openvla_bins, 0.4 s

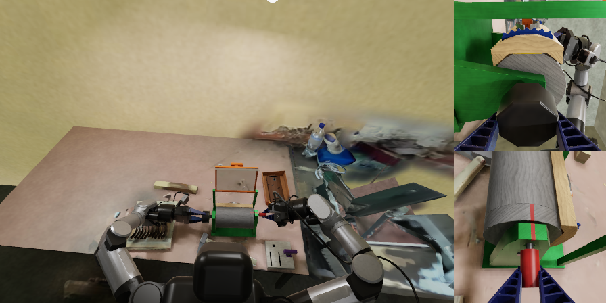R 178 308 1017, -75 31 58, 3 -87 50, 18. L -112 323 1040, 100 4 0, 3 -70 -72, 54. Camera 1077, 3 -70 -71

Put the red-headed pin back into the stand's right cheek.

122 127 128 128 128 128 6 128 128 128 128 128 128 73
